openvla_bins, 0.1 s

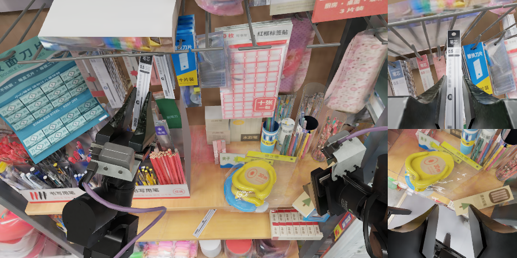R 259 115 637, -32 -32 89, 90 -40 18, 42. L -92 -55 515, 23 -95 -20, 97 24 0, 21. Camera 1065, -10 -61 -78

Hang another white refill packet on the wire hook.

128 128 128 128 128 128 122 128 127 131 127 128 128 26
